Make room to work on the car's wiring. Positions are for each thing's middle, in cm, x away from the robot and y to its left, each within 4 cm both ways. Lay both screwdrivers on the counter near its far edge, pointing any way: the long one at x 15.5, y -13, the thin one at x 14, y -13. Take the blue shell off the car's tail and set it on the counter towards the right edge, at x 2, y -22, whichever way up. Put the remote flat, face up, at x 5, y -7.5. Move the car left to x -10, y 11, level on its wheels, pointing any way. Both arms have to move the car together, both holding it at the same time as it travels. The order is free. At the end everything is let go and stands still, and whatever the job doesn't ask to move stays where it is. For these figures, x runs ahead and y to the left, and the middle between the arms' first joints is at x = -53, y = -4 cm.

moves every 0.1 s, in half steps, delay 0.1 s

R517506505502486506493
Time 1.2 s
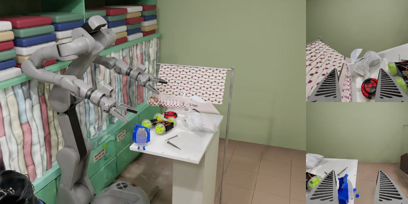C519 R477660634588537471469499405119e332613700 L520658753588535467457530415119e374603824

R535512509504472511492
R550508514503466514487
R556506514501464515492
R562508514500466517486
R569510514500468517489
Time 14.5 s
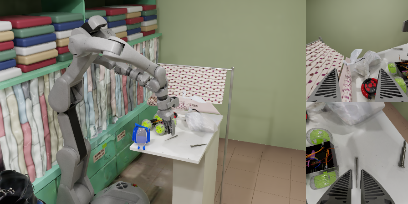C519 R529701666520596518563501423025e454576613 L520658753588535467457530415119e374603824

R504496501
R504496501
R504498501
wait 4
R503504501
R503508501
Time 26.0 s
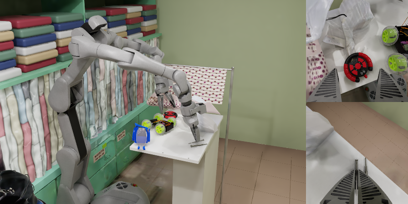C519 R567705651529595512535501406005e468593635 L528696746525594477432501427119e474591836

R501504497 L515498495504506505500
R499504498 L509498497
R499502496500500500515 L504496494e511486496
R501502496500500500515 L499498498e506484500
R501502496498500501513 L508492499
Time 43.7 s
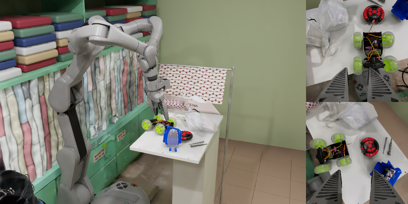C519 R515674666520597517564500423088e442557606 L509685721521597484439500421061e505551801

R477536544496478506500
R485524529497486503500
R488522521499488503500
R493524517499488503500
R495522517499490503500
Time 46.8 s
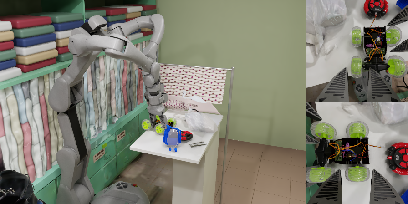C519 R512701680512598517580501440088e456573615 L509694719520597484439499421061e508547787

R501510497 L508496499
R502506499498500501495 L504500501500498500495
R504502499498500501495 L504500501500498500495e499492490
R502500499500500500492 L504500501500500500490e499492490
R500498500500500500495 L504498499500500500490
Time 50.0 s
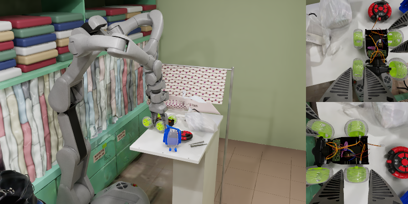C519 R516698685510598518582502443076e460573620 L513690725521597486444500417033e505540790

R536498543499490498500 L521492537498492501500
R540500554500490500500e533526546 L523496549498492501500
R539500550499490498500e528526543 L525496542499492498500
R528508539500492500500 L522496533499492498500
R526506538500494500500 L517500530e485516548
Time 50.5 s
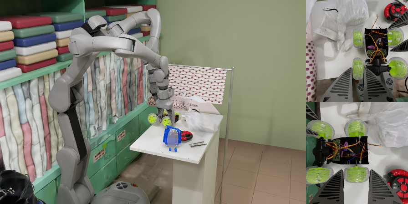C519 R524697696509598518586501450076e467576630 L517690736522597487451500413032e501540801

R525504534500494500500 L518500528500496500500e484522552
R521502529 L513502525500494500500
R517500524501496497500 L512500517
R512506517 L508506512
R509510514 L508510510500498500500e497524522
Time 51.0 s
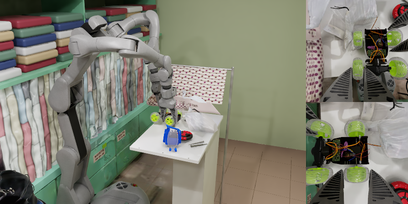C519 R528699702509598518588500453076e471578637 L520690741523597488453500412032e498543808

R507510513502498499500 L505510507e497530527
R507508513 L503512508
R506508511 L503510508
R505510509 L503510503
R502512506 L503512501
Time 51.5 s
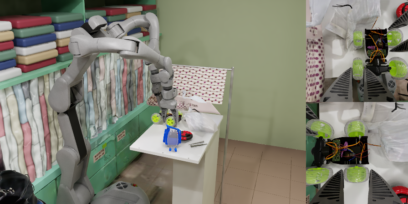C519 R529701703509598518588501453076e471580638 L520692743522597488455500411032e498547811

R501510504 L502510499e500522513
R503504503500498500514 L502504499499500498526e498520513
R502500506500498500513 L499504503500500500526
R503502501500500500508 L501500502500500500515
R503502497
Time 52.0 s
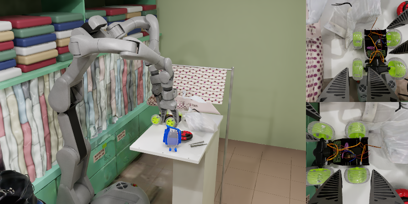C519 R530702704509598518589501454087e471580639 L520693742523597488454499411056e498549813

hold
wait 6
R497482497 L497484503
R495462493 L491464505
R496438489 L484440503
R497422486 L482426504
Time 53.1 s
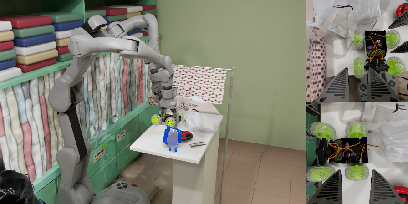C519 R529696703508598518589501454087e471577637 L519688744522597488454500411057e494547816

R497424486 L487426500e452484544
R498430488 L489432500e457484534
R500458494e493486487 L491462499
R503482497e497502492 L502482495
R497500497 L497498497
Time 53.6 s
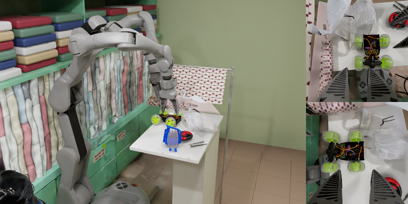C519 R529684701509598518589500454087e469569634 L517675745523596488454500411057e486543823

R496500499 L493500498
L494500500
L494500500
L496500499
hold
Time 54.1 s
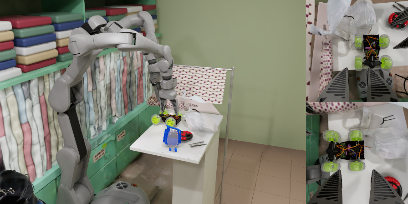C519 R528684700509598518589501454087e469570634 L517675745523597488454499411057e486543823

hold
hold
hold
hold
hold
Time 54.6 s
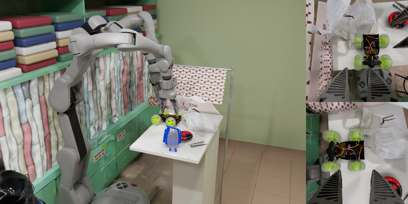C519 R528684700509598518589501454087e469570634 L517675745523597488454499411057e486543823

hold
hold
hold
hold
hold
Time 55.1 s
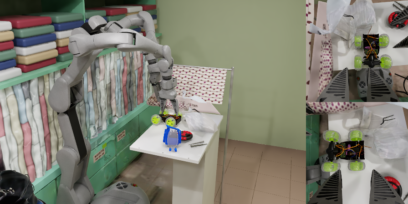C519 R528684700509598518589501454087e469570634 L516675745523597488454499411057e486543823

hold
hold
hold
hold
hold
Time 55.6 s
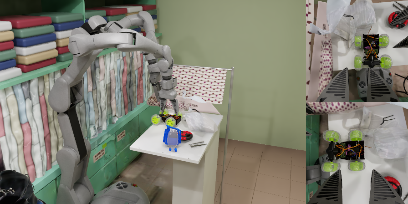C519 R528684700509598518589501454087e469570634 L516675745523597488454499411057e486543823

done
